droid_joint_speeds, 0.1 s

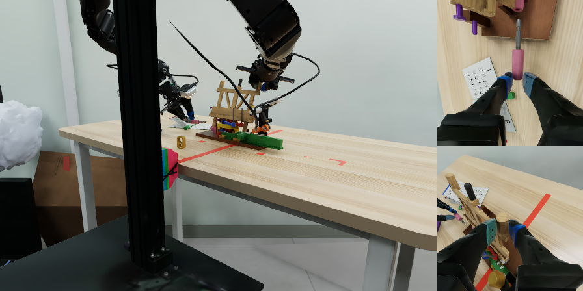R joints 34 26 -46 67 52 16 -22, 422 -35 170, 61 64 -47, 61 -76 -23, 15. L joints -43 -41 75 48 6 -28 -13, 368 208 49, 41 -35 -84, -90 -3 -43, 14. Camera -400 -547 230, 75 61 -25, 63 -77 0

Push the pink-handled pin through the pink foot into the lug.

[0.00, 0.00, 0.00, 0.00, 0.00, 0.00, 0.00, 1.00, 0.04, 0.12, 0.04, -0.06, 0.10, 0.26, 0.08, 1.00]
